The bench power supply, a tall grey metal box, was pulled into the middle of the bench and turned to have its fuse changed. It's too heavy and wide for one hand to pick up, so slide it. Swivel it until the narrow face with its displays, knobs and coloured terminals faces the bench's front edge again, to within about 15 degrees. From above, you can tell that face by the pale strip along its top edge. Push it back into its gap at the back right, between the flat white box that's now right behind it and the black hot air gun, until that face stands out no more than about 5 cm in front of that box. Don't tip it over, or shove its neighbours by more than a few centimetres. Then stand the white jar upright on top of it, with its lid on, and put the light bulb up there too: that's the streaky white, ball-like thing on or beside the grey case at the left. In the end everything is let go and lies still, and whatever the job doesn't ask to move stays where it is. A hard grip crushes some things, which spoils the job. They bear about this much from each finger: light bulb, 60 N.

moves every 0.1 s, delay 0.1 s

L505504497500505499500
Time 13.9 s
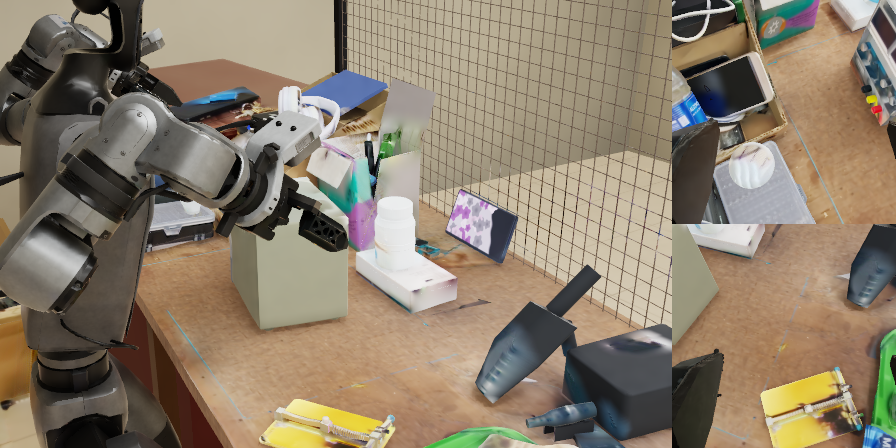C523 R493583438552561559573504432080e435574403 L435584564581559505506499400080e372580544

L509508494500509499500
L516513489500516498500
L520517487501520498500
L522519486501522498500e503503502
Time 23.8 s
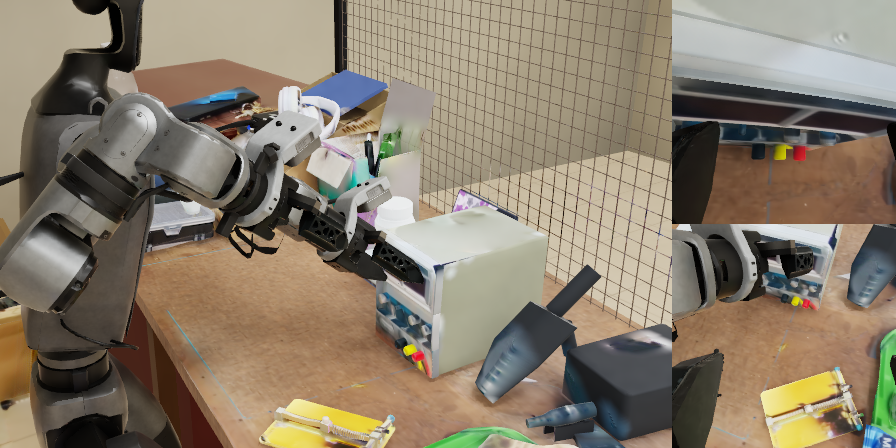C523 R493583438552561560573504432080e435574403 L519614473577562517547464419080e456587503

L517497514502500496500
L514497513502500497500e499503500
L511497511502500497500e498504500
L511497511503499497500
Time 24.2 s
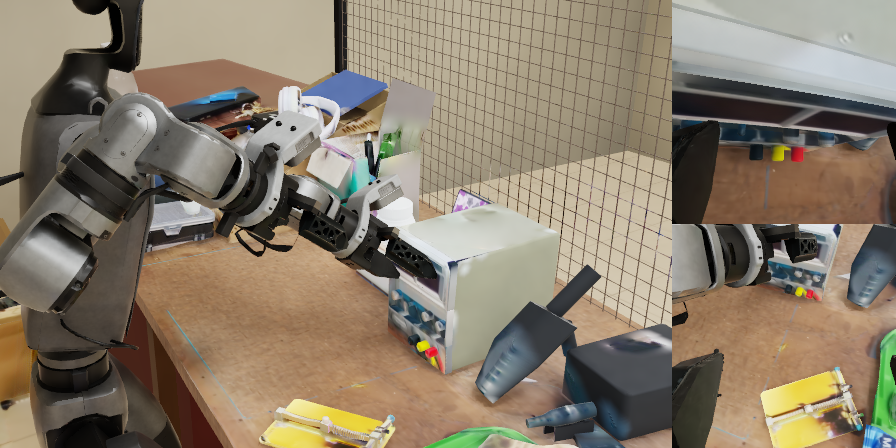C523 R493583438552561560573504432080e435574403 L523614476578560517546462420080e456587503

L511496510503500497500
L510497510503500497500
L510497510503500497500
L509497509503500498500
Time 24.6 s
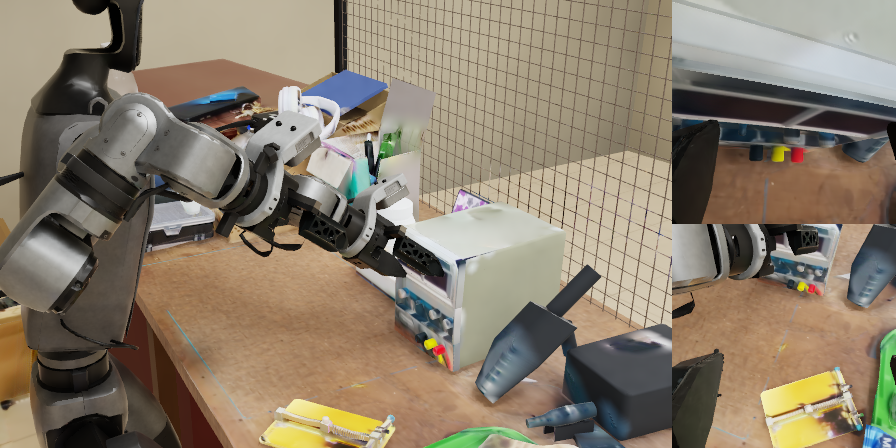C523 R493583438552561560573504432080e435574403 L525614477579559517547461421080e455588503

L507496508503500498500
L504497506
L503497504503501499500
L503497504503501499500
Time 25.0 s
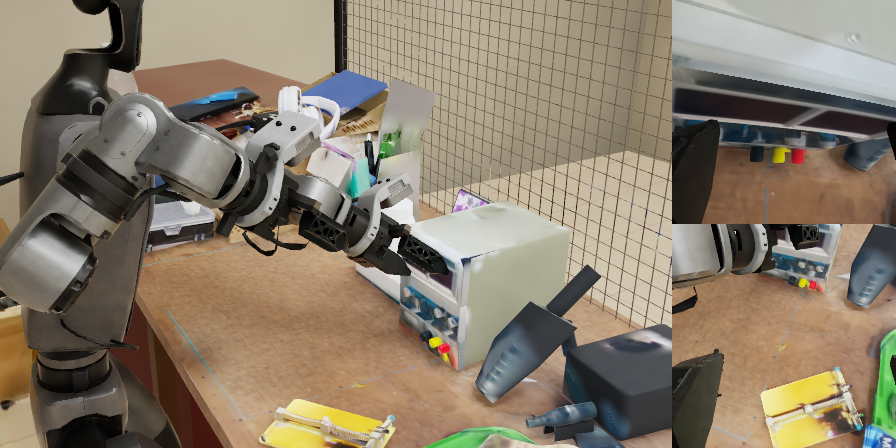C523 R493583438552561560573504432080e435574403 L527614478579558517547460421080e456587503

L503497504503501499500
L502497504
L502498503
L502498502
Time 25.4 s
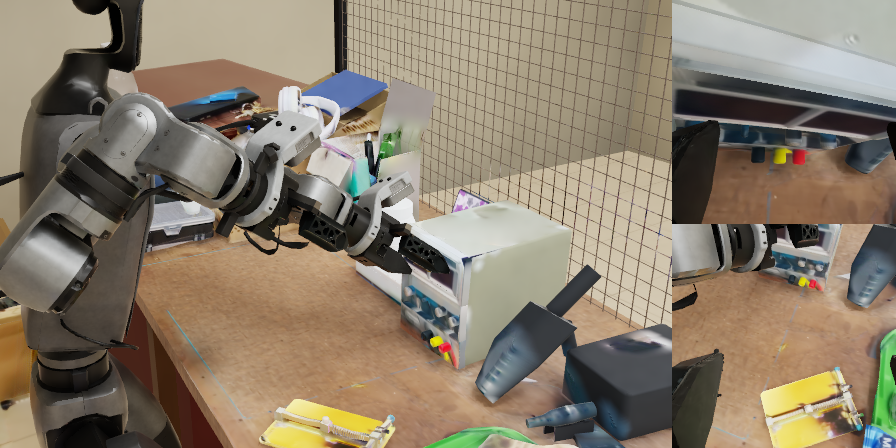C523 R493583438552561560573504432080e435574403 L527614479579558518546461420080e456587503

L501498501
hold
hold
hold
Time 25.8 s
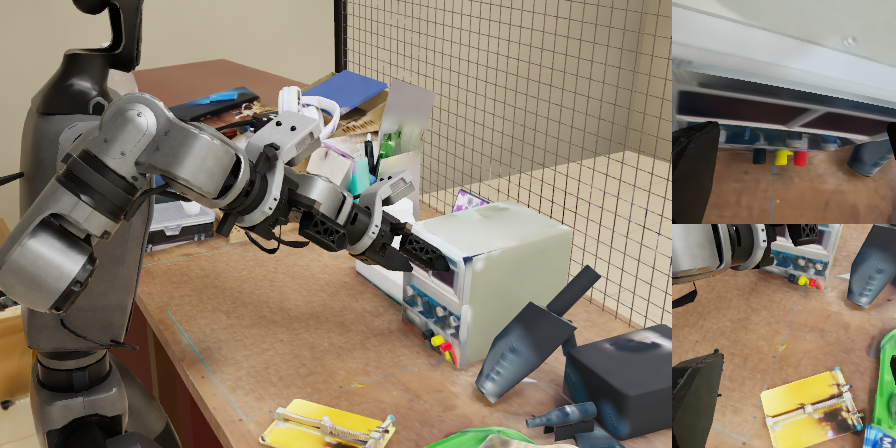C523 R493583438552561560573504432080e435574403 L528613480580558518546462420080e456587503

hold
L503499500498500498500
L505500501497500498500
L507500502496500497500
L506501502497500498500
L506501503497500498500
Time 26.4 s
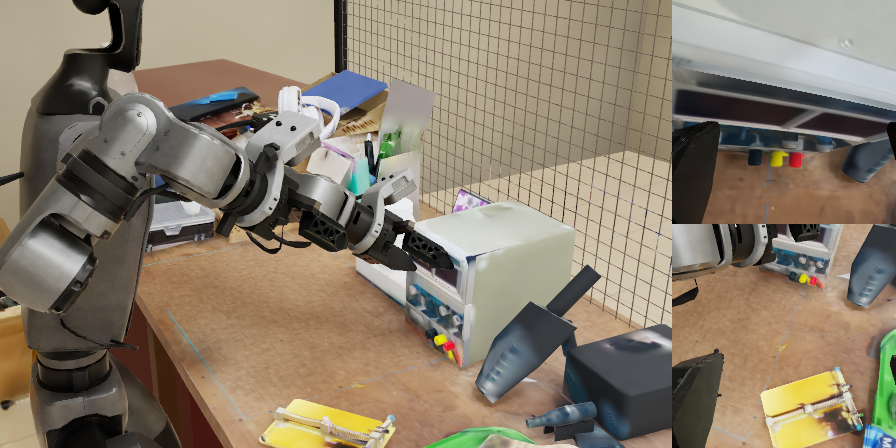C523 R493583438552561560573504432080e435574403 L529613480581556517545459420080e456587504

L506502503496499499500
L505502502496499499500
L503502502
L500502501
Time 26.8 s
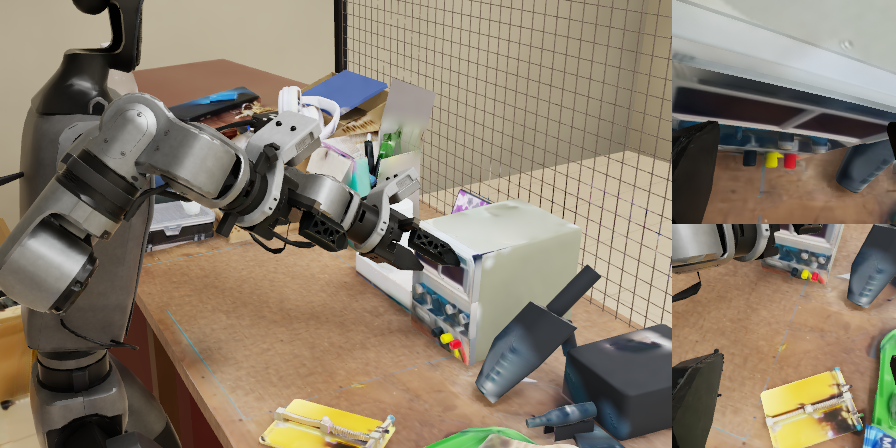C523 R493583438552561560573504432080e435574403 L531613481582554516544456422080e456586504

L499502500
L499502500
L499503500
L499503500
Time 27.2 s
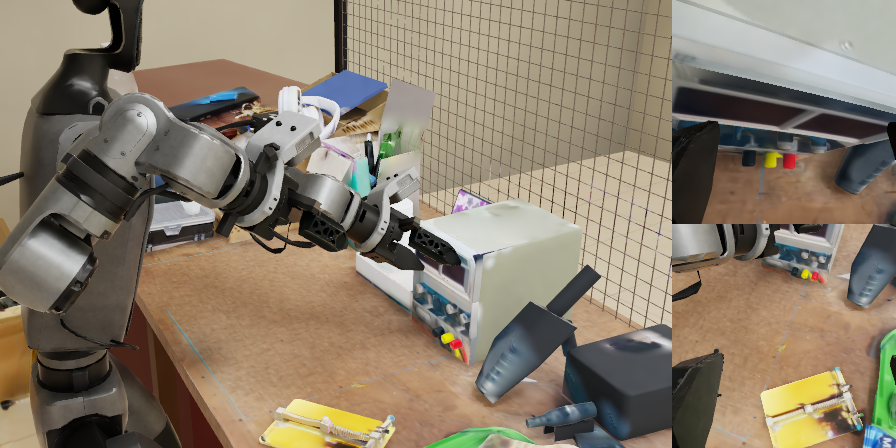C523 R493583438552561560573504432080e435574403 L531613481583554516544456422080e456586504

L499502500
L499502500
L499502500
hold
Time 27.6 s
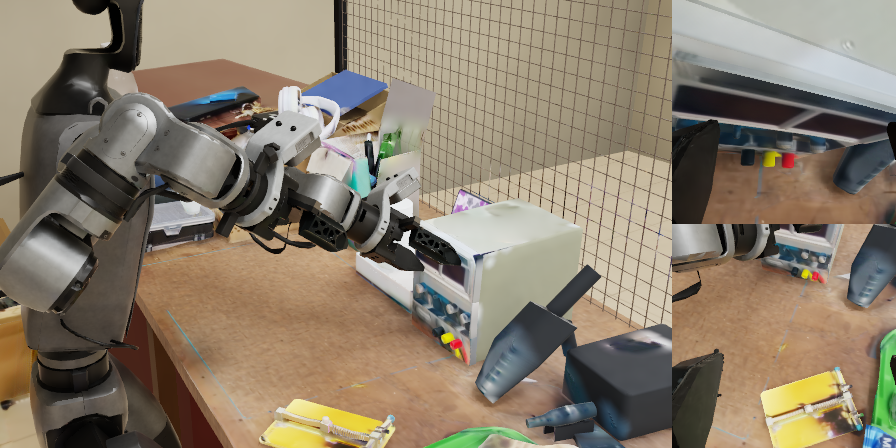C523 R493583438552561560573504432080e435574403 L531613481583554515544455423080e456587505

hold
L485500503503506501500
L471498505505511501500
L474494500505512500500
Re492492500 L474490496506515497500
Re491491500 L472492502507517497500
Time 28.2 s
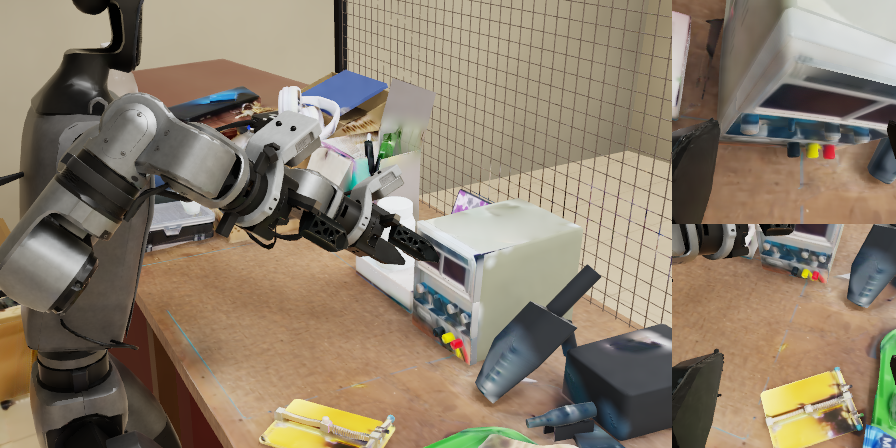C523 R493583438552561560573504432080e435574403 L526614488581556515543459420080e455593515

L470495514509516497500e484519539
R501497501 L470494511509518497500e481516535
L473492515509517495500
L475491523509516494500
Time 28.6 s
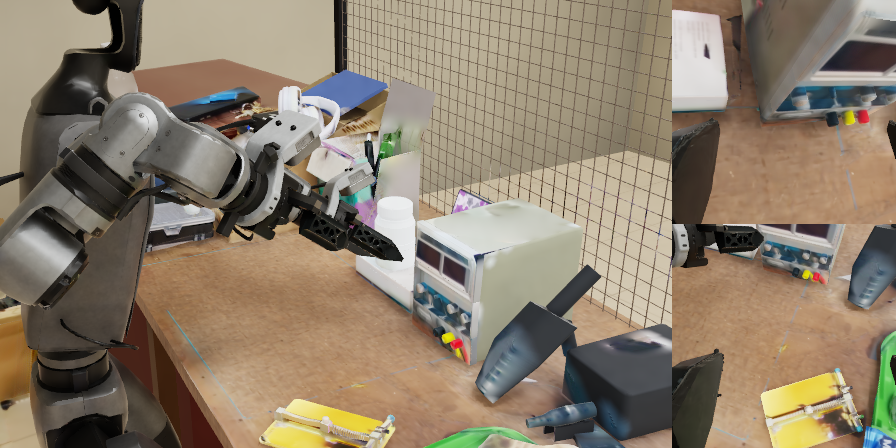C523 R493583438552561560573504432080e433572403 L515615495583555507529468410080e449598529

Re493492500 L483492508505512496500
Re493492500 L482493507504512496500
L480495512505512497500
R501498501 L475496524507513496500
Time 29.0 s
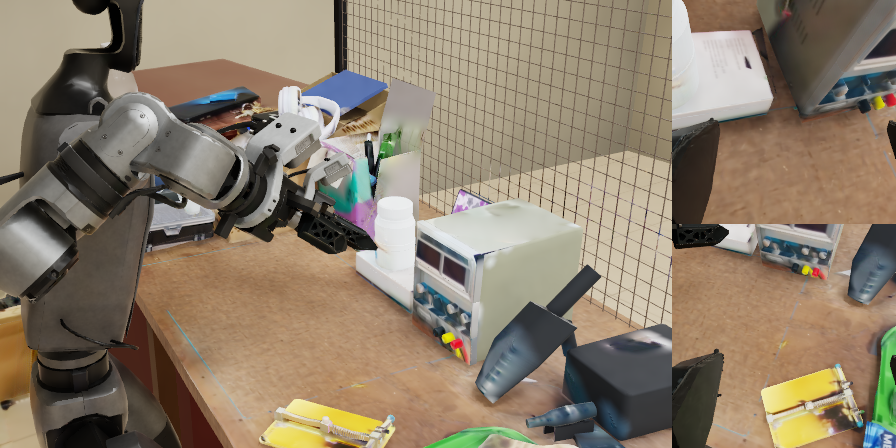C523 R493583438552562559573504432080e432571403 L508614504586551503517476404080e443599541

L482495510504512497500e477501519
R502503507 L481494510503510496500e474502517
R503507514501500499500 L480493514504510495500
R503510521 L476492527507508494500
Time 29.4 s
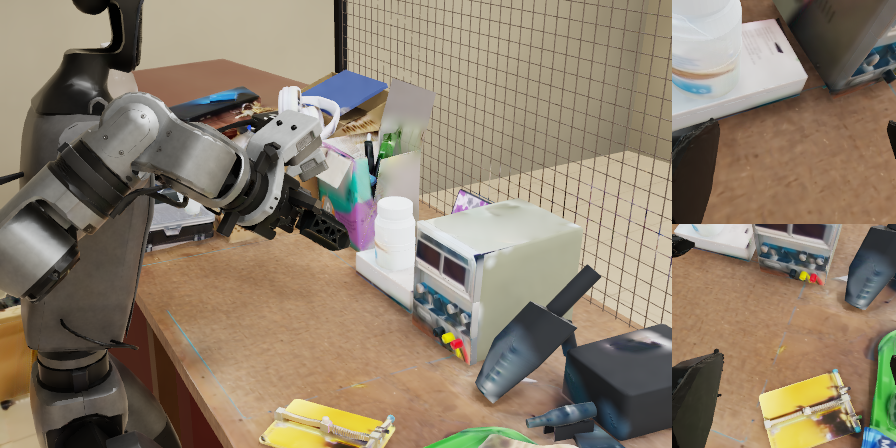C523 R494583439553560559573503431080e432571403 L501615512587549497507483402080e432598550

R500510516 L482492514504508495500
R501513522501500501500e503500500 L482491512503507495500
R504515528502501499500e505501500 L479492516503506495500
R505517538503500499500 L474493526505504495500
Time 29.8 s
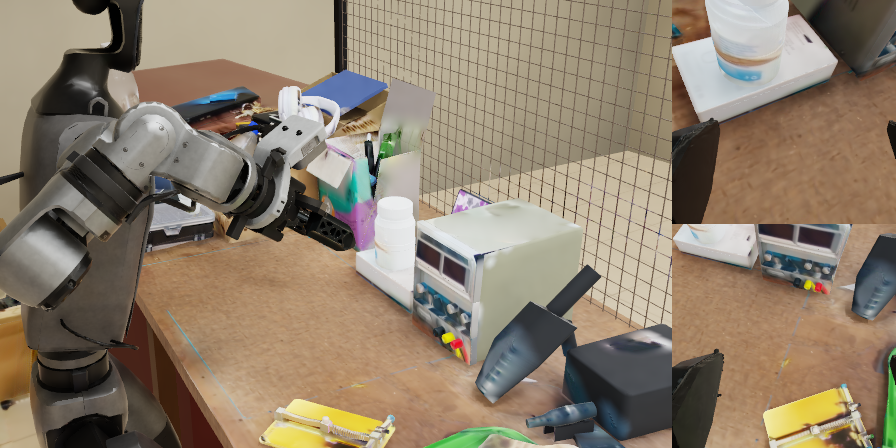C523 R495586445555559559572503431080e435573403 L493615521588547495500489401080e420593557

R502513529 L483491514503504495500e468488506
R502514530502499500500 L483489513502503494500e469486503
R504515532502500498500 L480489516502502494500
R505517539503499498500 L474490526504501494500
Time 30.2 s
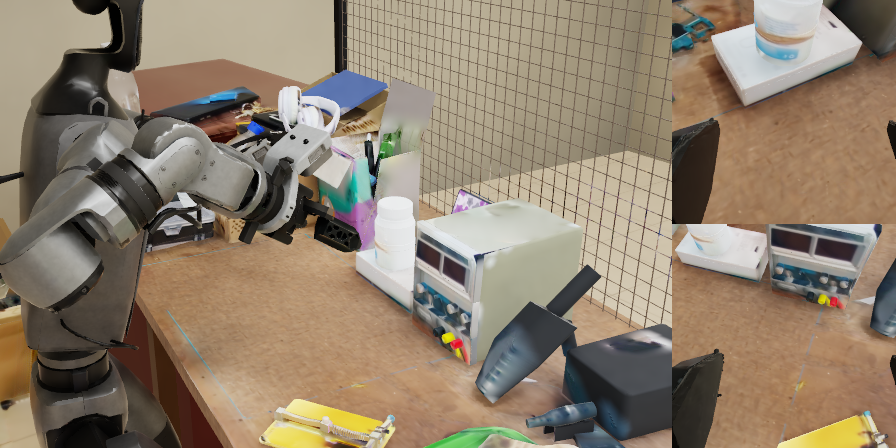C523 R497590455557556560572502430080e438573403 L484615529589545496499493400080e407586560

R502513529 L484488514502502494500
R503514528503501500500 L484487514501501494495
R504515531503501499500 L481488516500500494495
R505517537503501498500e531484507 L473491524502499495500
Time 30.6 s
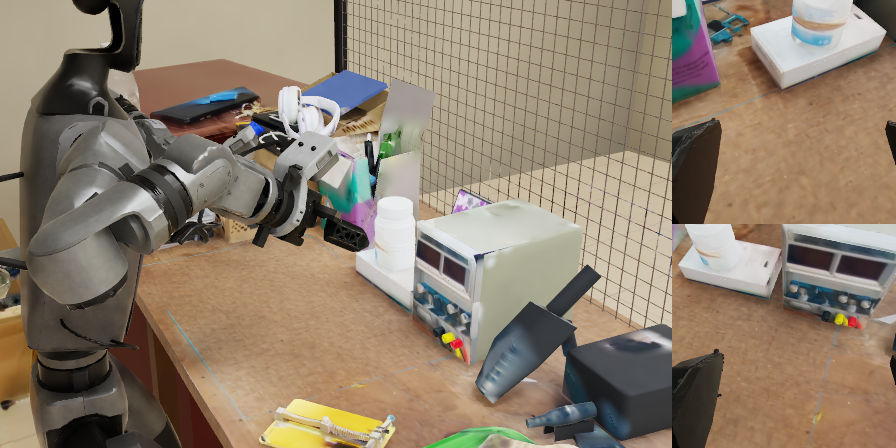C523 R499594466559553561571502430080e445572403 L476614538590543499500497400077e398574560

R502515526e523484506 L485488514500500493500
R503514526503501499500 L483491517500499494500
R505513530504501498500 L478495520499498496500
R505517536503501498500 L470499527501497498500
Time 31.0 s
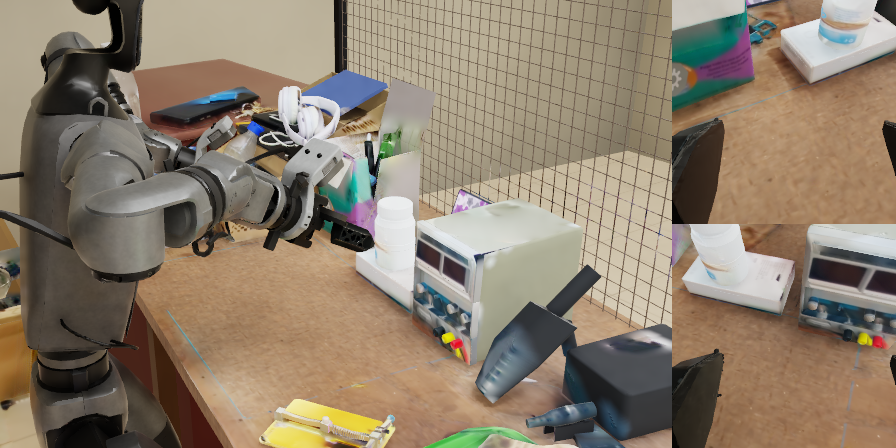C523 R501598474560551562571502429080e453568405 L470611544592538501502498400076e397560558

R502520519502504502500 L478499519500497498500
R497533519500503507500 L476502520500497499500
R499536519495502504500 L472504523500497501500
R503524532499500499500 L466505529500496501500
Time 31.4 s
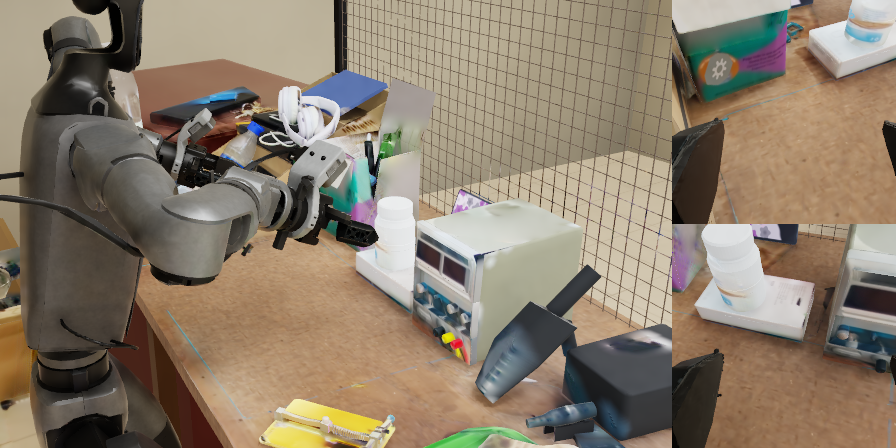C523 R503602488562545565570505429080e467573413 L461609553594534506506500400076e400554556

R502519520497500498500 L474505523500496502500
R504516521498500497500 L473506525500495502495
R506513527499500495500 L470507526500495502495
R505512533501500495500 L467508531500494502500
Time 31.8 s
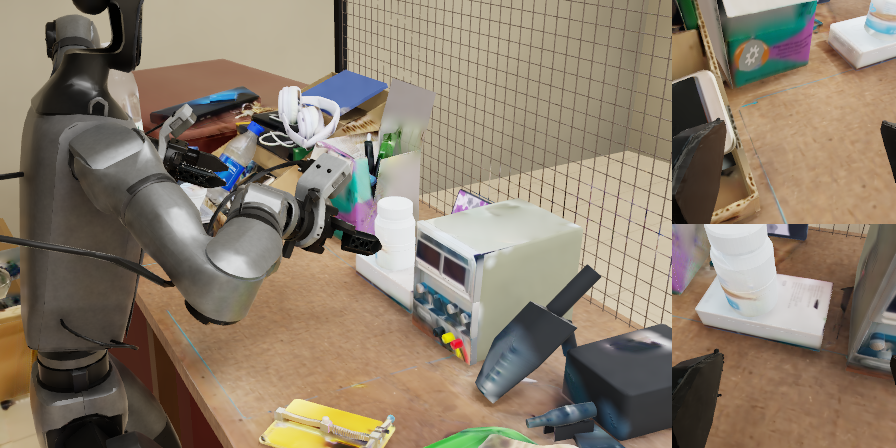C523 R505609497563544564570505428080e473587421 L452609560594533508509499400073e400554556

R505511524500501496500 L472507525500495503500
R504508519500500496500 L476507522500495503500
R504504518500500496500 L478507519500495503500
R502501518501499496500 L479508518500495503500
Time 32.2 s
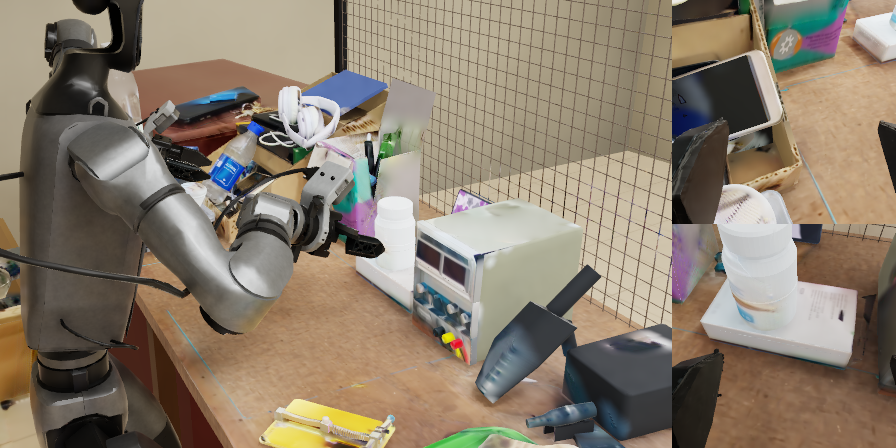C523 R507613505565543563569504427080e475595430 L446609567594532512512499401071e398556556

R502500515501499496500 L481508515500496504500
R501498512501499497500 L484508512500497504500
R500496512502499497500 L486507510500497504500
R500495511502498497500 L487508509499497504500
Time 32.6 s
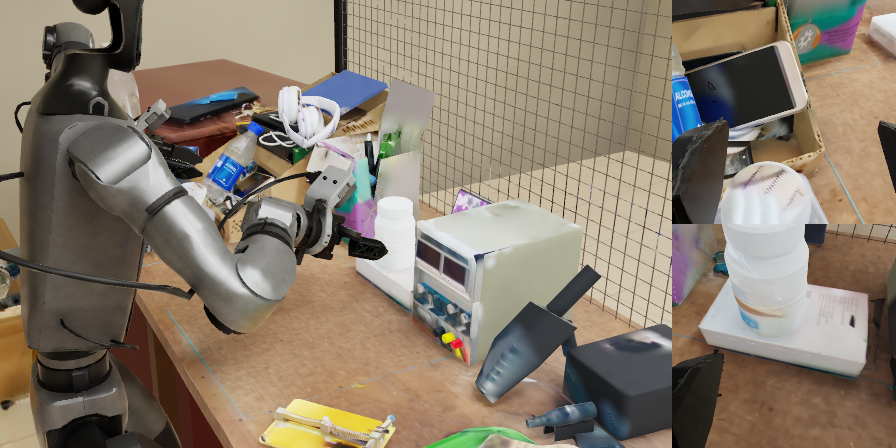C523 R508616509566542562568502427080e475597435 L442609571594531515515500401071e397557556

R500495511502498497500 L487507508499497504500
R500494511502498497500 L487508508499497504500
R498494512503498497500 L487508508499497504500e492501498
R499493510503499497500 L489507507500498503500e492501498
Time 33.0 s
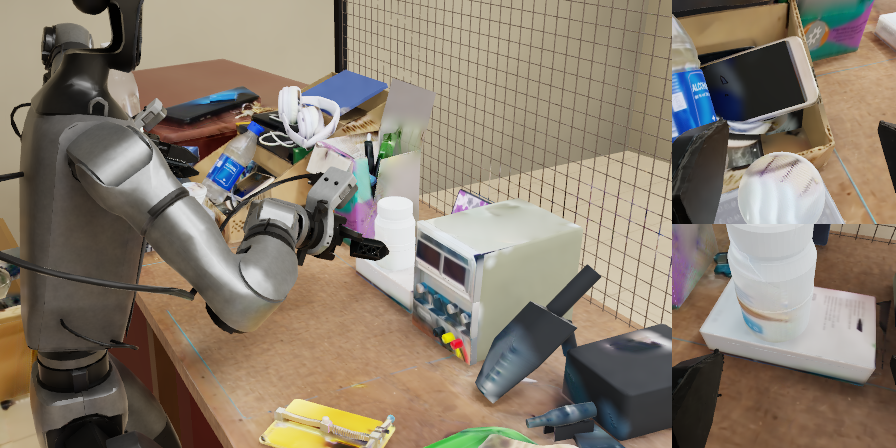C523 R509617511566542562568501427080e476598437 L440609574594530516517500401071e397557556

R498492508503498497500 L487511504498498506500
R498492506502498498500 L484516500497498508500
R498491505502498498500 L490511500498499506500
R498491505502498498500 L492508501499499504500
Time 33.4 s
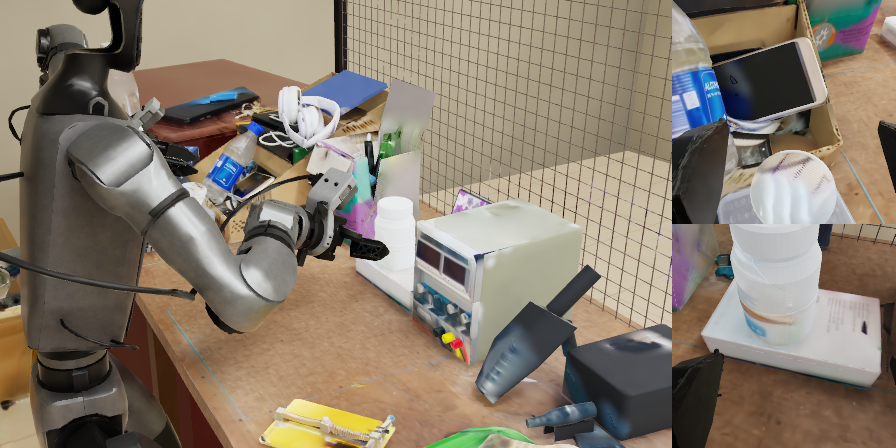C523 R509618512567541562568501426080e475599438 L439609575594530517518500402071e395558556

R498491505502498498500 L493508500499499504500
R497493504 L494506500499499504500
R498495503 L497504500
R499497501 L498502500
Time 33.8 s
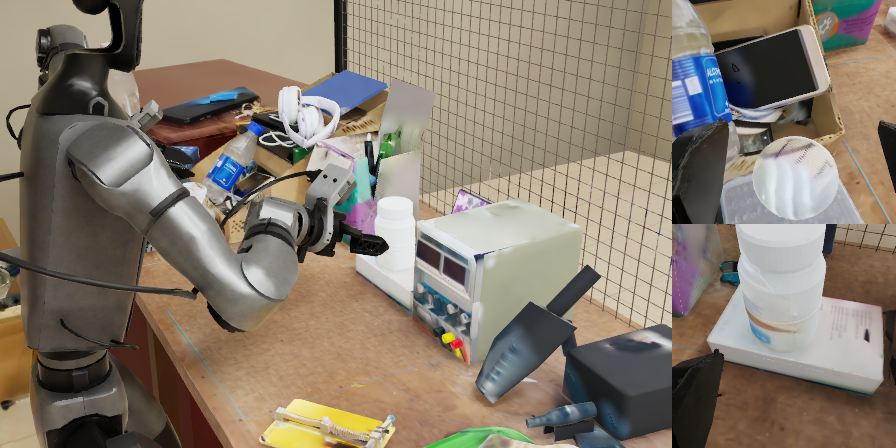C523 R508616513567540563568501427080e476599438 L437611575593533518519500402071e395558556

hold
hold
hold
hold
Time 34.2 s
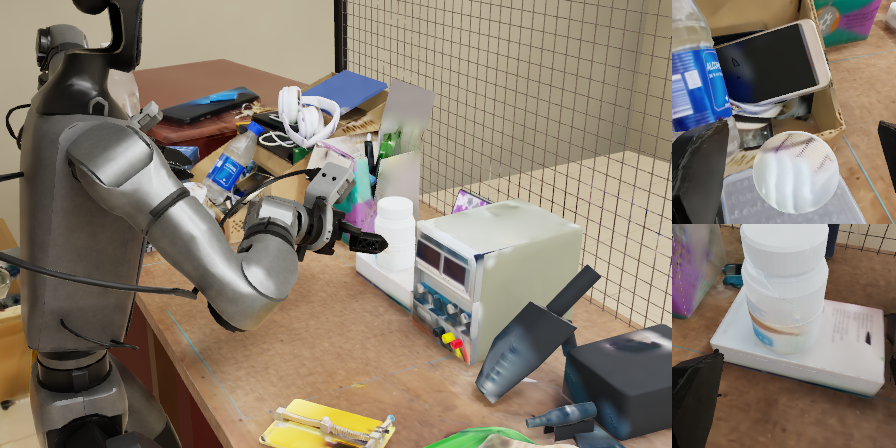C523 R508616513566539564569501427080e476599438 L437611575592534518519500402071e395558556

R504505510 L504507502
R508509519 L508514504
R516515524 L508520503
R521518523 L506521502
R525519522 L504518501
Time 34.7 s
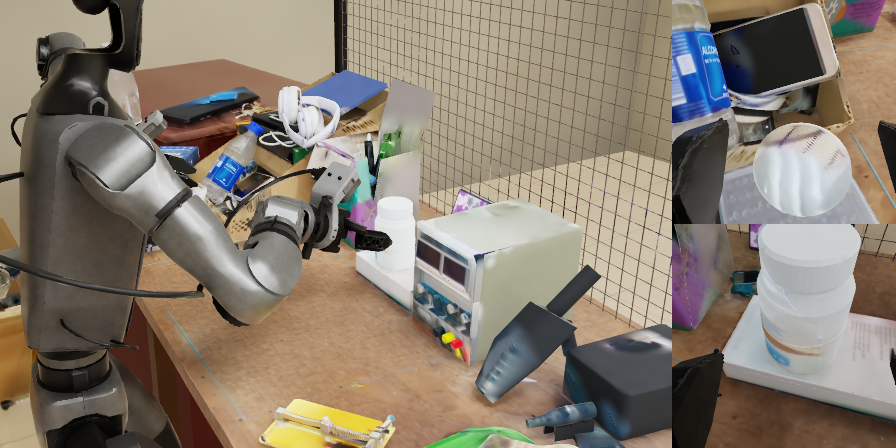C523 R510617519566538565570502428080e476600444 L438616576592535518520500402071e394561557

R527518521 L503516500
R525516517 L502508500
R521514514 L502503500
R513509507499501500468 L503499500500501499469
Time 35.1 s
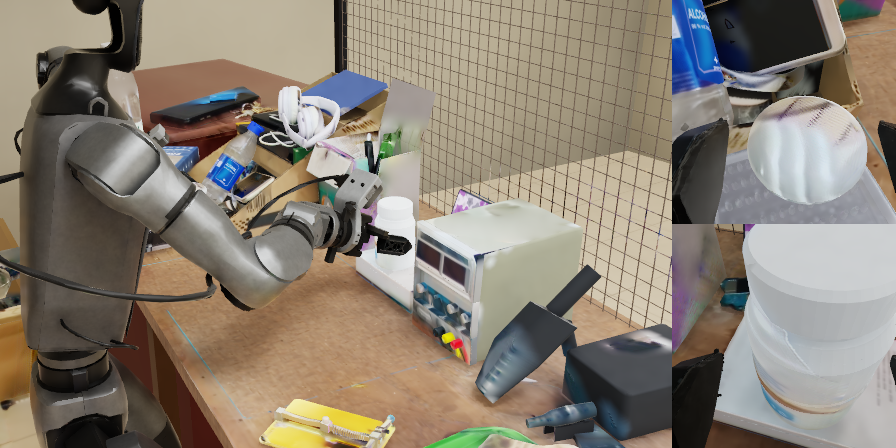C523 R518623528566539565569502428080e477600453 L438622576592535518519500402071e393567558

R506505503499501500468 L503499500500501498469
R502501500499500500481 L503499500500500498481
R500500501500500500491 L502499501500500499489
R500500501500500500491 L501499501500500499489
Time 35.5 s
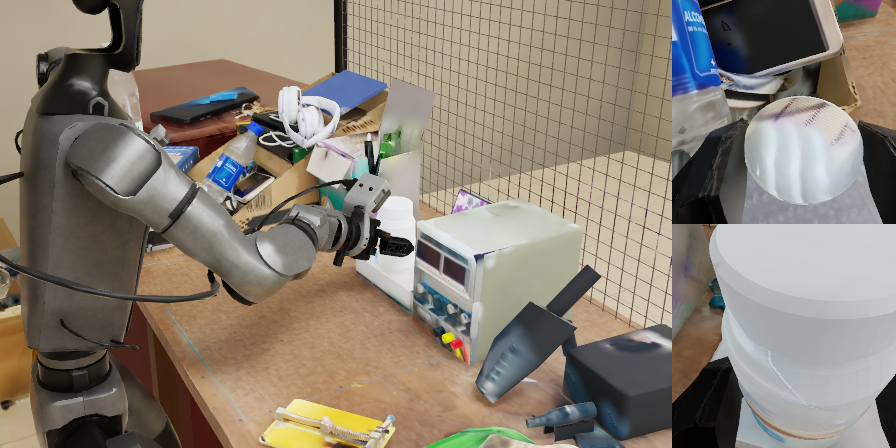C523 R521625529566539564569502427058e477600456 L439622576592535517518500402051e393567558

R500500501500500500491 L501499500500500499489
R499493500 L501493500
R498486499 L501486500
R496475499 L501477500
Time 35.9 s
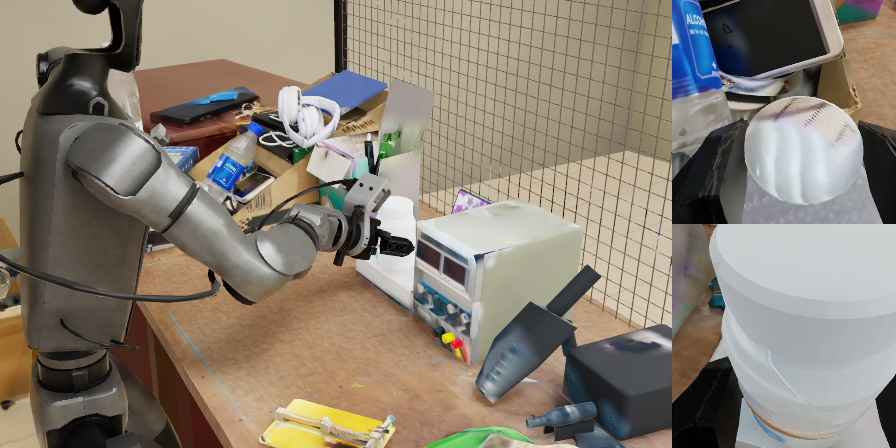C523 R521624529566540563569501427058e478599456 L439621576592534517518500402051e393566558

R496466499 L500472500
R497475500 L499481500
R498487500 L498492499
R499496501
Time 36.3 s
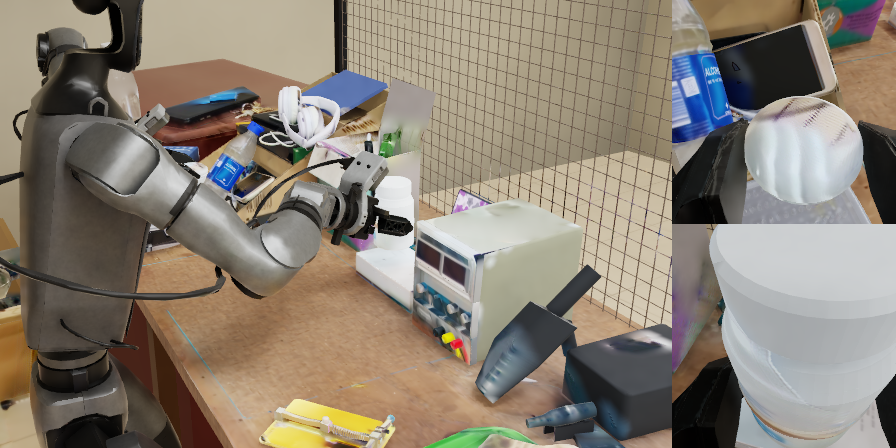C523 R520616528566539564569500428058e480597454 L439613576593534517518500402051e395559556

R500496500
R501497500
R500497501
R501498500
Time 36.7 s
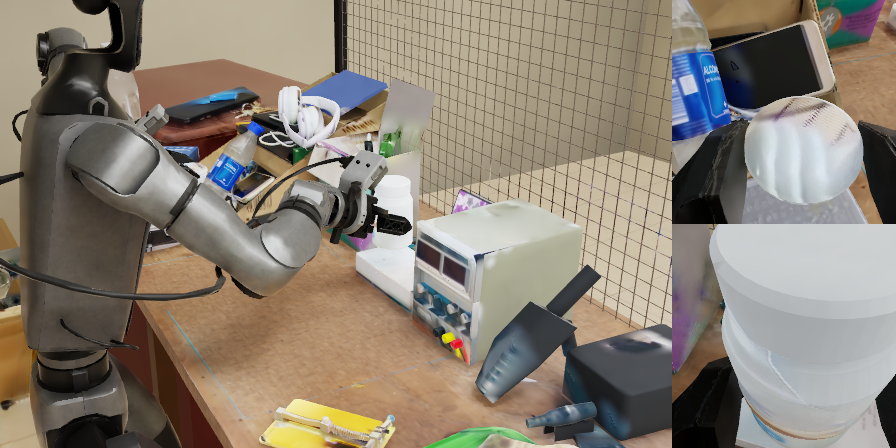C523 R520616529566540564569501428058e480597454 L439613576593534517518499402051e395559556

hold
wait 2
R502488498 L502499498
R504477497 L505498496
R507466495500501500490 L507498494
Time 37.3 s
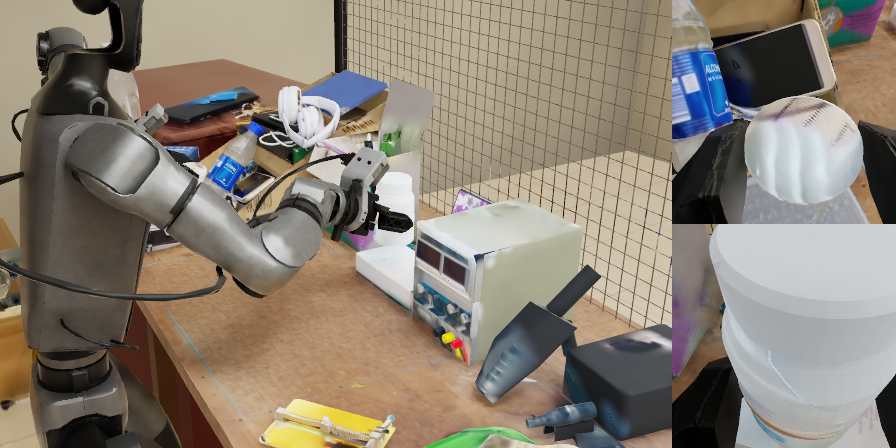C523 R521613528566539564569501427058e480596454 L439613576592534518519500402051e395559556

R506463494 L508498492500503500490
R507463492499502501490 L506499492
R510464490499503501490 L506498492
R513466488499503501490 L507499492
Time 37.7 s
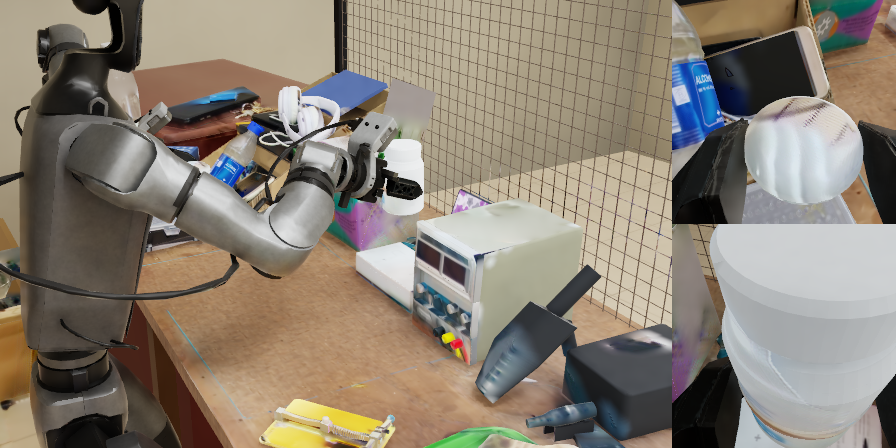C523 R523600526568538563568501426058e484590454 L441612575592534518519500402051e395557556

R515467486500503501490 L508498492499502500490
R522475481500504501490 L509498490499503500490
R528482476499506501490 L511497489499503500490
R531487473499507501490 L512497487499503500490
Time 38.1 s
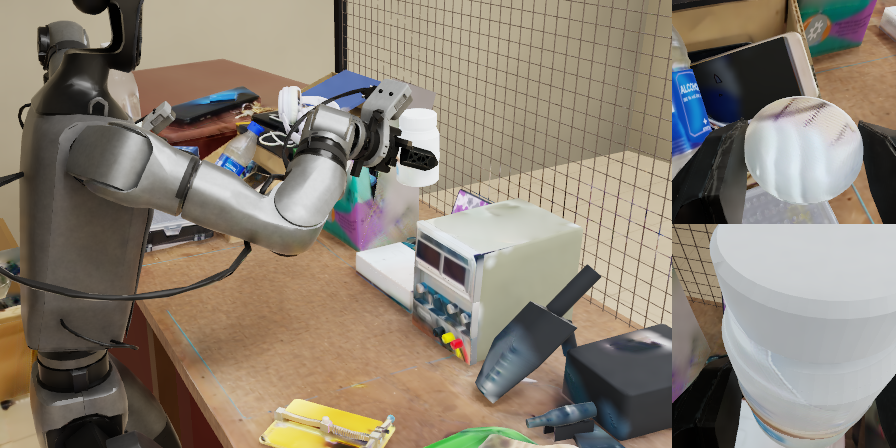C523 R528589523569538561566501425058e487583453 L442611573592534517518500402051e396556556

R532492473500507501490 L513496486500503499490
R534498472500507501490 L514496484500504499490
R535501471500507501490 L515495484500504499490
R536501470500508500490 L516495483500504500490
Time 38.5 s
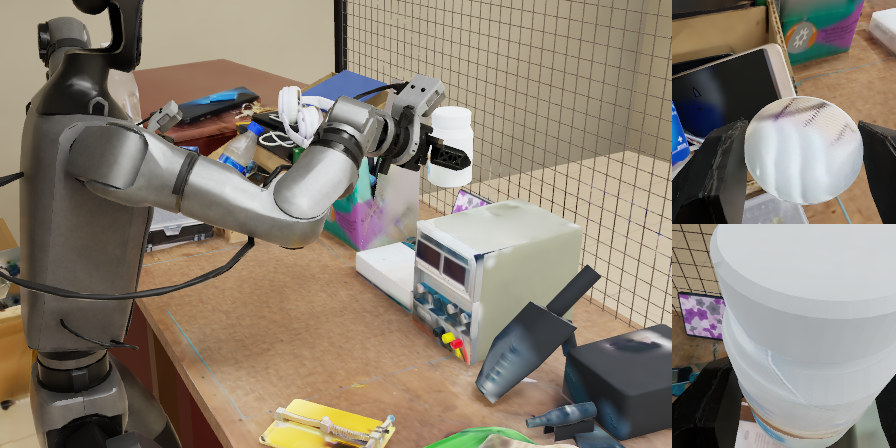C523 R539587513573539555560501420058e488579449 L446610569593535515516501401051e396554555

R536500470500508500490e500497496 L517494482499504499490e497494496
R537500470500508500490 L518494482499505499490e496495496
R537502469500508500490 L517496480499504500490
R536506468499508500490 L516499479499504502490
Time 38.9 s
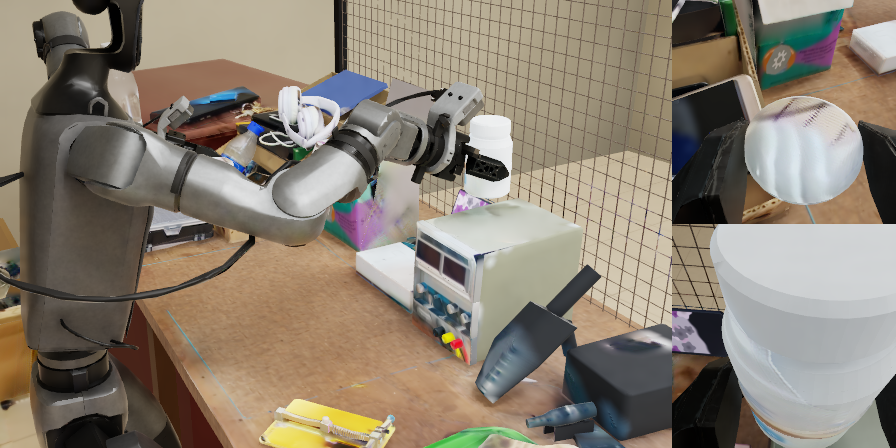C523 R551587504577540550553502415058e488578447 L452607565594533512513501401051e396552554

R530505472499507499490 L517495480500505500490
R520512481499504499490 L521492478500505499490
R511519489 L525491475500505499490
R506518494 L530489470500506499490
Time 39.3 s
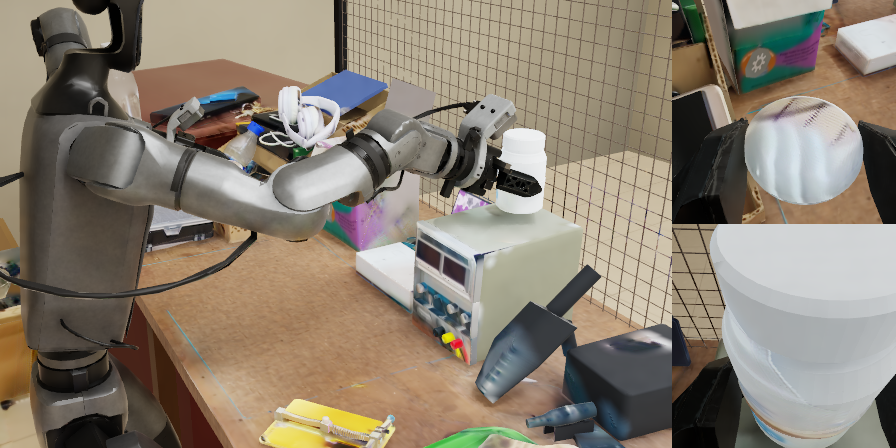C523 R559590497580539545548502412058e488577447 L457606559593535510510500401051e396551553

R503516496 L531488468500507499490
R502508497 L532487467500507499490
R502504497 L533486467500506499490
R501503497498501500523 L534487466500506499490
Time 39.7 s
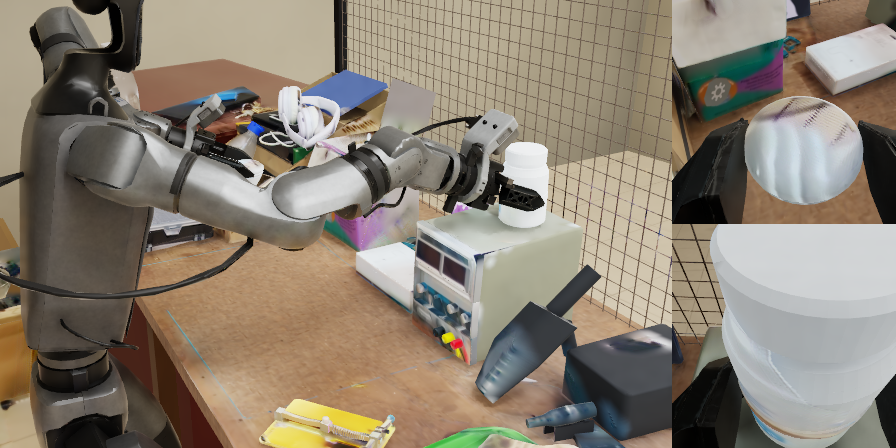C523 R560594496580539545548502412058e488579447 L467603550593535504505500400051e397551553

R501504497498501500523 L534486466500506499490
R501503497498501500516 L524488476501505498490
R501504497 L523487477502504498490
R501503497 L526486476503504498490
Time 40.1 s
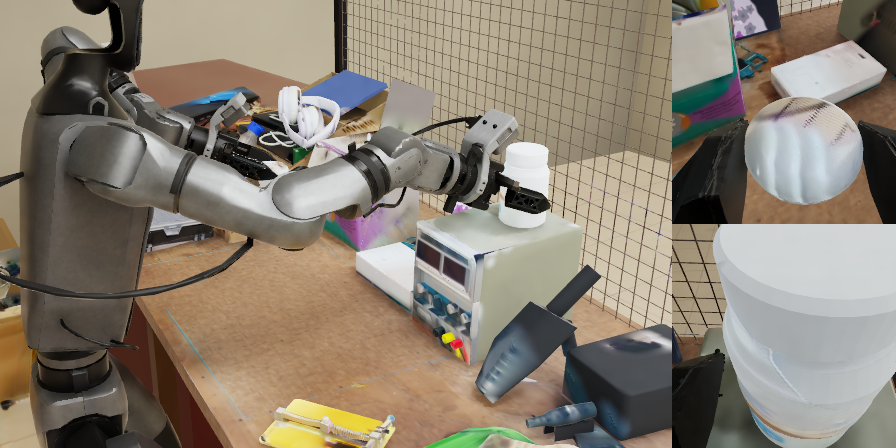C523 R560594496581539545548502412079e488579447 L477601541593536500501498400051e398560557

R501502498 L532483468502505498490
R501502498 L523487480504504499490
R495499495 L522490483504503500490
R488495494 L524489483504501500490
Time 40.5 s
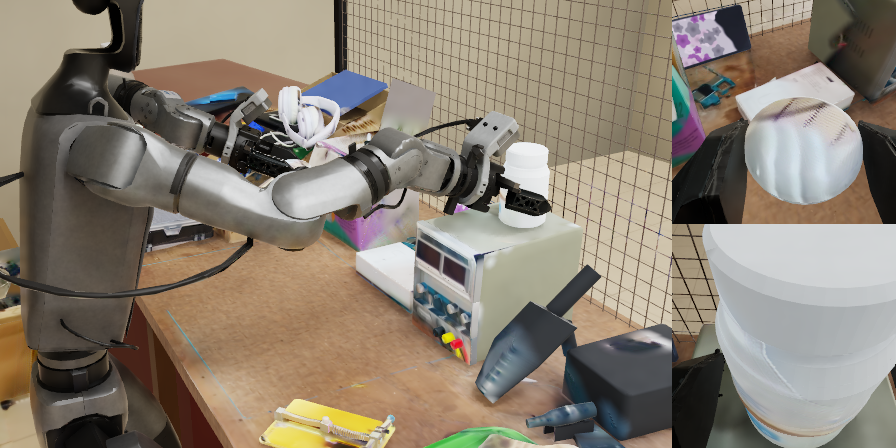C523 R560595495581539544548500412079e487579446 L486597531594535495496498400051e406576562

R483492494 L531485473502503499490
R486491498 L521492483
R484490495 L522492484502501500490e537514491
R480490490 L526488481e540512487
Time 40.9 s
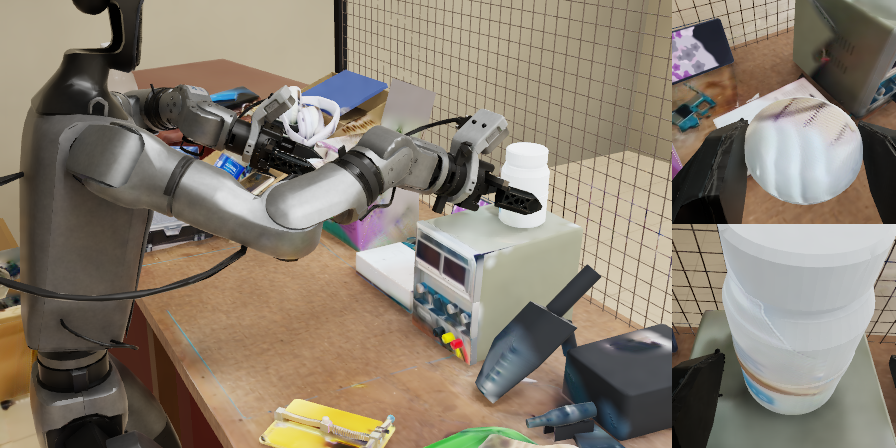C523 R556593493581539543547499412079e486580442 L494595524593537493493499400051e420582561

R476488486 L533481474501503496490
R481489493 L525483485502501496490
R482491488e492506484 L524485484501501497490
R482493480e489506479 L528482480501501496490
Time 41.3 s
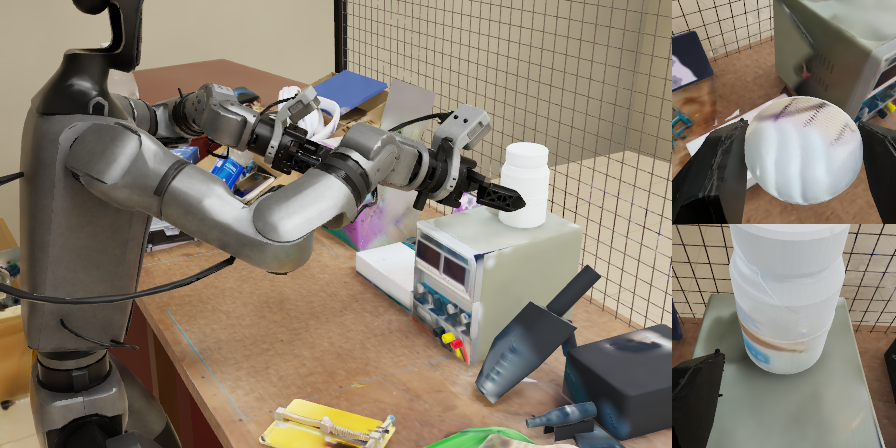C523 R550591488581539543547499412079e484581436 L502594517592538490490499401051e432585557

R481492471502499500500 L533478473500502496490
R486489480502498499500 L525482483501501496490e527500479
R487492479503498500500 L526483484501500496490e525501477
R487496474502498500500 L531481482501500495490
